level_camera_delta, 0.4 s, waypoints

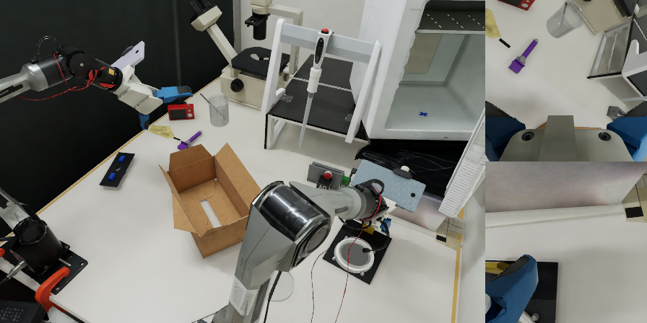R 331 769 581, 36 78 51, 82 -1 -57, 49. L -203 600 834, 53 71 47, 79 -61 3, 45. Camera 820, 0 69 72, 100 1 0

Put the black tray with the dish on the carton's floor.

R501501501500500500488 L500500500501501500501
